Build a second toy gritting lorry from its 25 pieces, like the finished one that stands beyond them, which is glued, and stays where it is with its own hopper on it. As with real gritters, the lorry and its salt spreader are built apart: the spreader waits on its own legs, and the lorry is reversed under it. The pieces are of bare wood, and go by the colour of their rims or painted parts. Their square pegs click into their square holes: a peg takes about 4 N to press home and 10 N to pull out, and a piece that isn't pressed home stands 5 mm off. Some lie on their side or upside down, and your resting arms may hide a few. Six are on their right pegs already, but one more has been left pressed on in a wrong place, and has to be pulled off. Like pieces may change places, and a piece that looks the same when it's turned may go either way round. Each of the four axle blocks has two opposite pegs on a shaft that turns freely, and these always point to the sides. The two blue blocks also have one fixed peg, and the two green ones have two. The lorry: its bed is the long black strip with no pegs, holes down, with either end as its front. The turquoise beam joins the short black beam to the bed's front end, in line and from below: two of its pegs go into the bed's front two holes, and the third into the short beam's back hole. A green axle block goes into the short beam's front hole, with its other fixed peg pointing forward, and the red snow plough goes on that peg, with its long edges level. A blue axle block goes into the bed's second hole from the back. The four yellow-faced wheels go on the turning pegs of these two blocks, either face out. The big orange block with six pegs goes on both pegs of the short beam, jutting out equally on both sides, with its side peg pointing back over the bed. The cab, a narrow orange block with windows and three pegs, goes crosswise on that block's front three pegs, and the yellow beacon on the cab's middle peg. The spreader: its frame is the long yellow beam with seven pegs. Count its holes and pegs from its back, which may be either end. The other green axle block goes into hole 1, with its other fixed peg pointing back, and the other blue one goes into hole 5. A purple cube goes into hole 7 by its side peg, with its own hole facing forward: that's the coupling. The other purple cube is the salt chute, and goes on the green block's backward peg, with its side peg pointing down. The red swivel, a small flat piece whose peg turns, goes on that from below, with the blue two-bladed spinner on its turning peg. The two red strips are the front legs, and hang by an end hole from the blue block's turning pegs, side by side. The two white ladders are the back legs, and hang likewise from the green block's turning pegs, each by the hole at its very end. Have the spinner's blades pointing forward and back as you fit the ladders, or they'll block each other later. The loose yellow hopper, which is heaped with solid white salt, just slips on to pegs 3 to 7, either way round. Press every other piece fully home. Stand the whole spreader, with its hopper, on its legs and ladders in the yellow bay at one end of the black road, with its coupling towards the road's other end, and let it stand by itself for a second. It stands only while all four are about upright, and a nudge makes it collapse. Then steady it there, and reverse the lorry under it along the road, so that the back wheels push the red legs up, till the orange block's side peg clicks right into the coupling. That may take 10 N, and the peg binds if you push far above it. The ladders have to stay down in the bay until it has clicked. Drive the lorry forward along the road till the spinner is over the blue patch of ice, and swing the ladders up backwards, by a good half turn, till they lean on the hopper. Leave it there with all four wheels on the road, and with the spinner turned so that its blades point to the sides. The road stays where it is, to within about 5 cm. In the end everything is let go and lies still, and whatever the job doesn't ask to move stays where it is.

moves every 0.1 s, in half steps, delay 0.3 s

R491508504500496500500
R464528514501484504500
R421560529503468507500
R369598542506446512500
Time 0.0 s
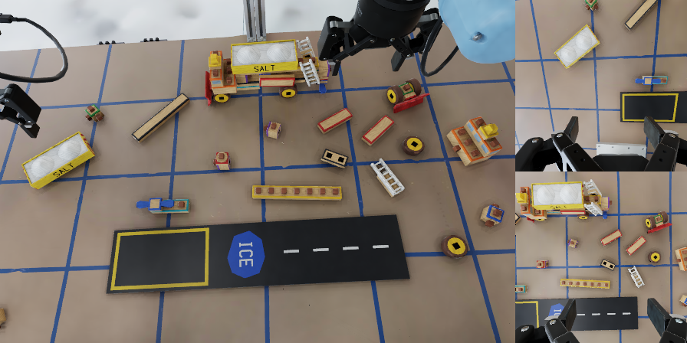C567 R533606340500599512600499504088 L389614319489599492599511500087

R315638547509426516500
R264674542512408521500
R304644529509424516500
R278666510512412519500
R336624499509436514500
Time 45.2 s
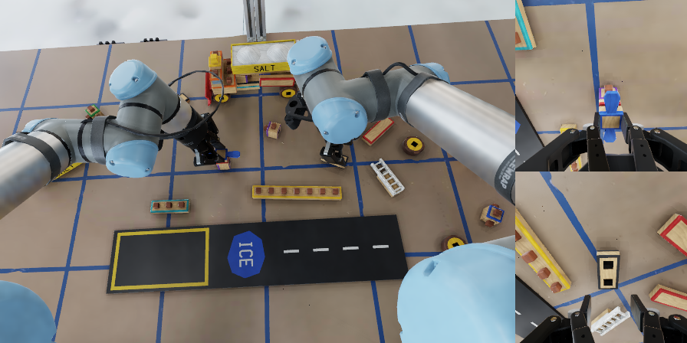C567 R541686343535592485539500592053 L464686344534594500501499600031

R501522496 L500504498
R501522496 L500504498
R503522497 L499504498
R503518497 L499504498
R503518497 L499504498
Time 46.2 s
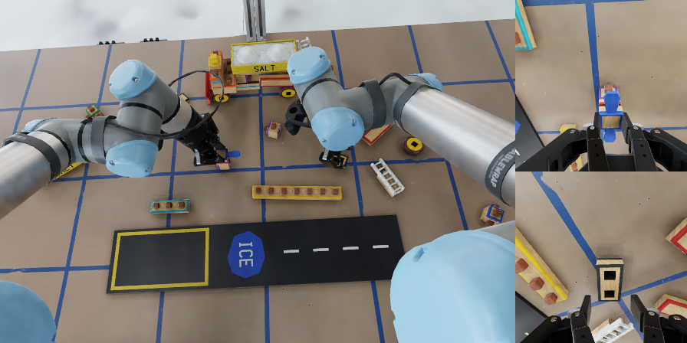C567 R541692343535592485539500592053 L464686344534594500501499600031

R501512496 L499504498
R501512496 L499504498
R501512496 L500504498
R500512498 L500504498
R500512498 L500504498
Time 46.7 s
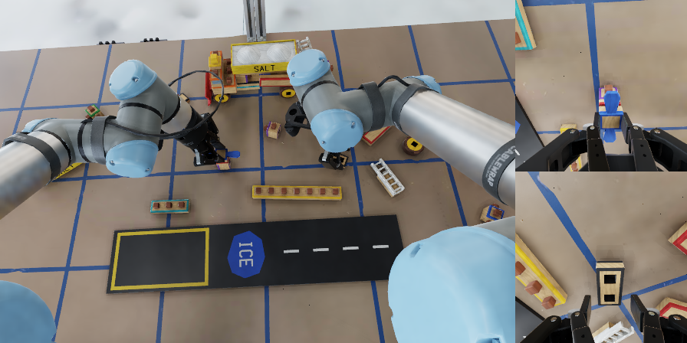C567 R541694343535592485539500592053 L464686344534594500501499600031

R500512498 L499504498
R501512496 L499504498
R501512496 L499504498
R501512496 L499504498
R501512496 L500504498
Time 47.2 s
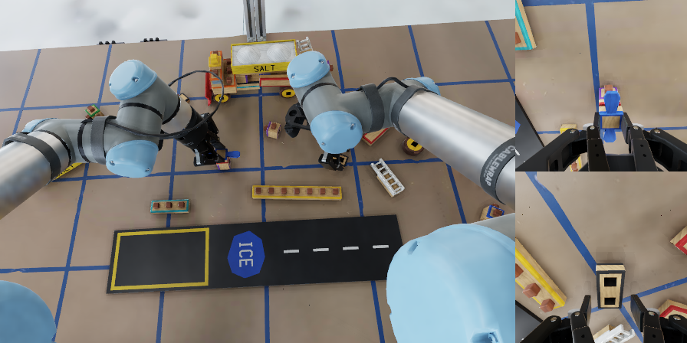C567 R541695343535592485539500592053 L464686344534594500501499600031

R500510498500500498460 L500504498
R500508498500500498460 L500504498
R500506498500500498460 L499504498
R501504496 L499504498
R501504496498500500460 L499504498
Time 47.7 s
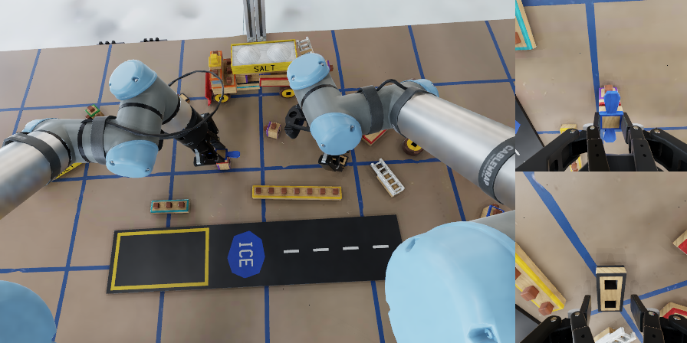C567 R541696343535592485539500592053 L464686344534594500501499600031

R501504496498500500469 L499504498
R501504496498500500469 L500504498
R501504496498500500469 L500504498
R501504496 L500504498
R501504496 L499504498
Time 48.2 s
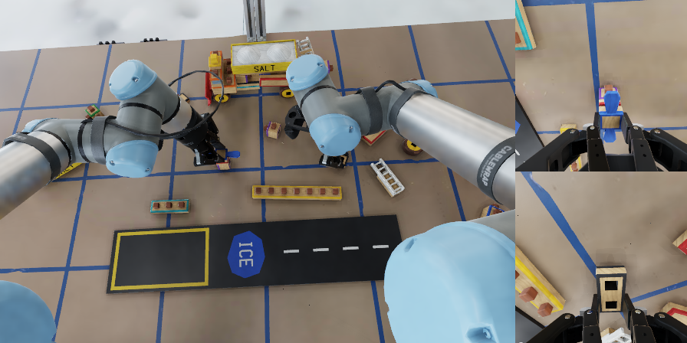C567 R541696343536592485539499592031 L464686344534594500501499600031

R501504496 L499504498
R501504496 L499504498
R501504496 L499504498
R501504496 L500504498
R501504496 L500504498
R501504496 L500504498
R501504496 L499504498
R501504496 L499504498
R501504496 L499504498
R501504496 L499504498
R501504496 L499504498
R501504496 L500504498
R501504496 L500504498
R501504496 L500504498
R501504496 L499504498
R501502496 L499504498
R500500498 L499504498
R500494498 L499504498498500500522
R500488498 L500502498498500500522
R500480498 L500500498498500500522
R500474500 L500496498498500500522
R500472502 L500492500498500500516
R500468502 L500482500
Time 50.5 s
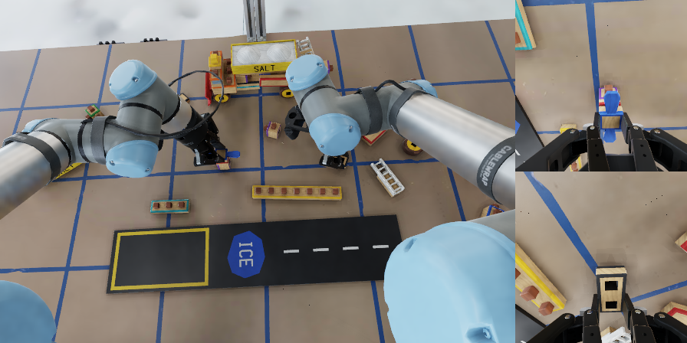C567 R541696343536592485539500592031 L464686344534594500501499600031

R500464502 L500474502
R500464502 L500464502
R500466502 L500456502
R500472502 L500460502
R499480504 L500468502
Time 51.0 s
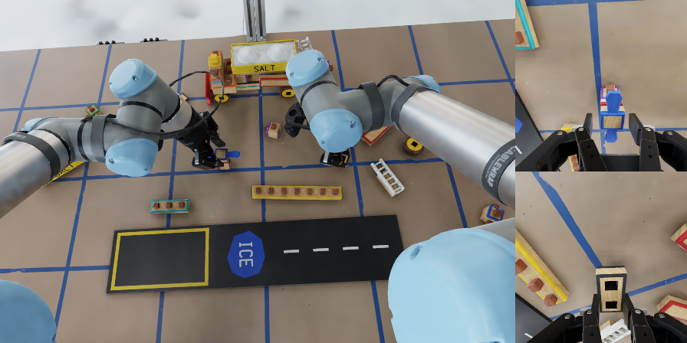C567 R541693342536592484539500592031 L464686344534594499501501600053

R499484504 L500474502
R499488504 L500480502
R500490502 L500482502
R500492502 L500484502
R500492502 L500484502
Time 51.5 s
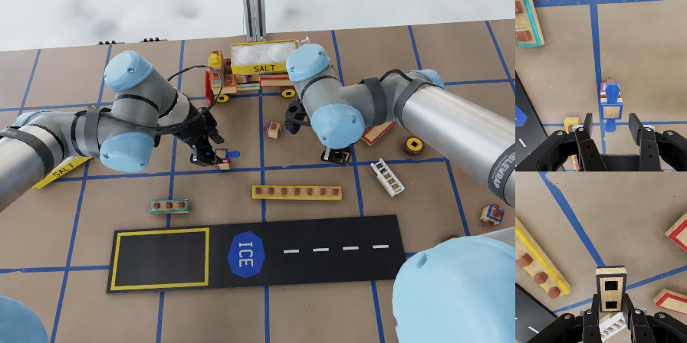C567 R541689342536592484539500592031 L464681344534594499501501600053

R500492502 L500486502
R500494502 L500486502
L500486502
L500488502
L500490502
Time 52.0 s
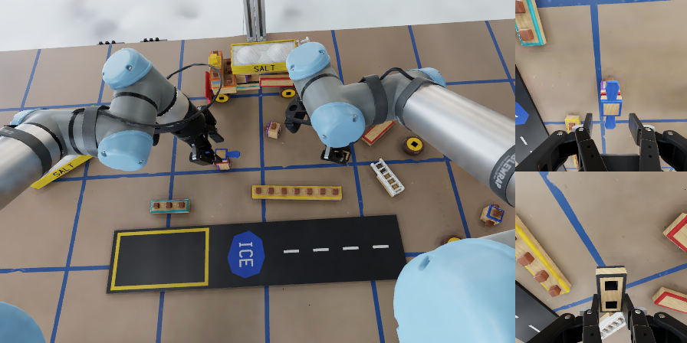C567 R541688343536592484539500592031 L464680344534594499501501600053

L500490502
L500492502
L500492502
L500494502
hold
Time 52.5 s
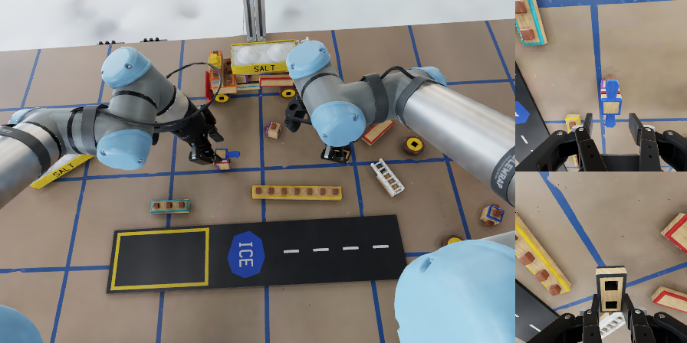C567 R541688343536592484539500592031 L464679344534594499501501600053

hold
hold
hold
hold
R496504499501502502490
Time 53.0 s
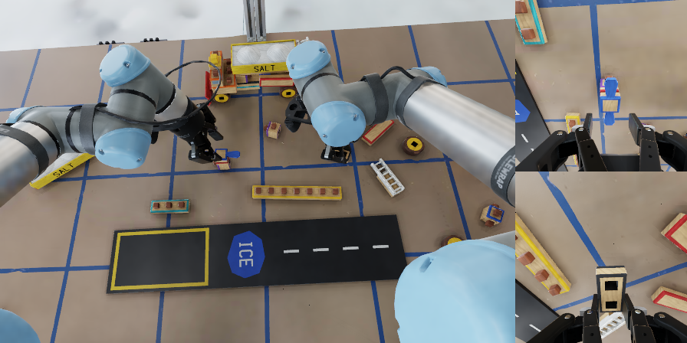C567 R541688343536592485539500592031 L464678344534594499501501600053

R486506499504504507490
R472512498511508515490
R453516497517510524490
R433516497525514535490
R412514498530516546490
R394508498534518555490
R380496497539520562490
R368480494541518569490
